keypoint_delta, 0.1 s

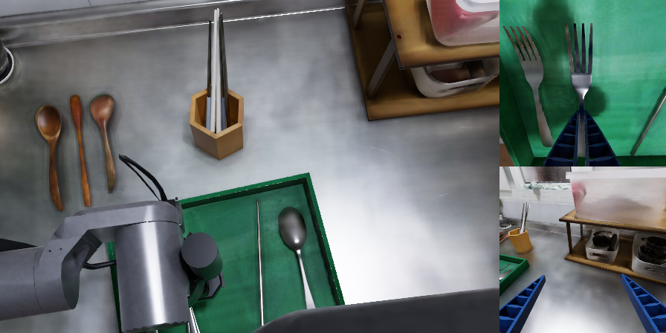R 422 637 157, -47 25 85, 88 1 48, 101. L -94 802 66, 0 100 0, 98 0 22, 6. Camera 841, 0 95 32, 100 0 0

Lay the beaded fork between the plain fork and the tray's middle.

L500512499495500497507500499
